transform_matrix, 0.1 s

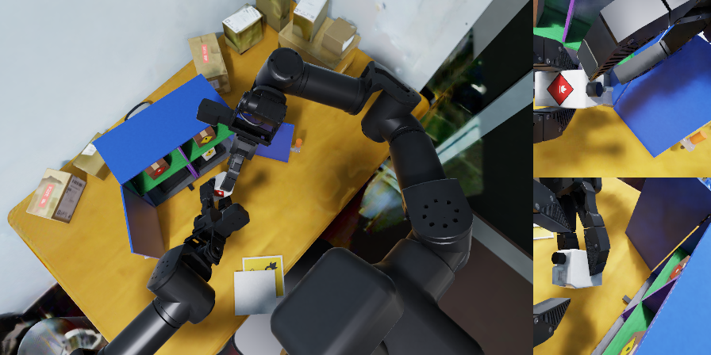R 421 -97 193, 1 52 -85, 52 -73 -44, 87. L 436 -63 145, 61 -56 -57, -73 -12 -67, 42. Camera 163 26 1028, 21 -22 -95, -73 -69 0
right matrix: 0.854 0.521 0.013 0.421 0.438 -0.731 0.523 -0.097 0.282 -0.441 -0.852 0.193; gripper: 0.087
left matrix: -0.305 -0.735 0.606 0.436 -0.822 -0.119 -0.557 -0.063 0.481 -0.668 -0.568 0.145; gripper: 0.042

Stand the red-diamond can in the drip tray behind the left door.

right matrix: 0.815 0.576 0.058 0.423 0.396 -0.627 0.671 -0.100 0.423 -0.524 -0.740 0.239; gripper: 0.088
left matrix: -0.299 -0.736 0.608 0.437 -0.821 -0.126 -0.557 -0.061 0.486 -0.666 -0.566 0.143; gripper: 0.012
